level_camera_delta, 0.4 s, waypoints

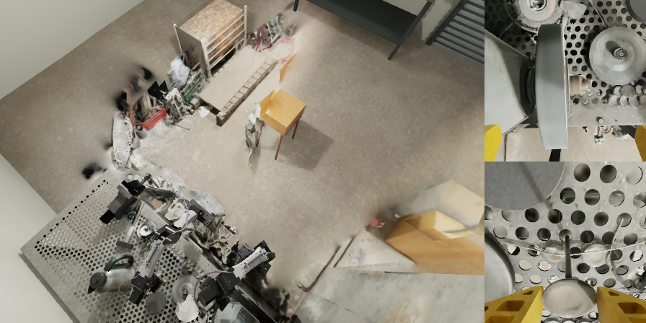R -491 1539 -74, -2 100 -3, -81 0 58, 36. L -145 1327 -133, -31 88 -35, -76 0 66, 94. Camera 1639, 0 92 40, 100 0 0

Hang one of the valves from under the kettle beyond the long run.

R500455556496502501464 L500500500
